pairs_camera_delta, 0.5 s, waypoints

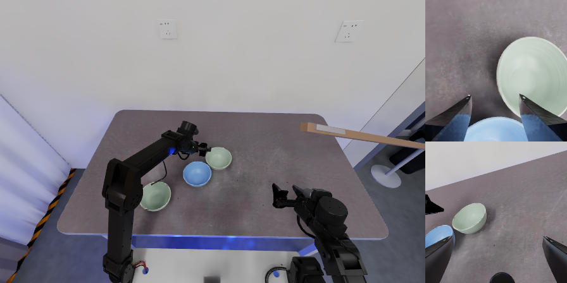R 251 160 647, -27 -45 85, 91 16 38, 89. L -62 48 898, 36 23 91, 92 8 -38, 46. Camera 822, 2 -66 -75

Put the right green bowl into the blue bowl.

L: position x=+16 y=-1 z=+27 rotation rx=-4.5 ry=-0.4 rz=+1.9 grip=-1
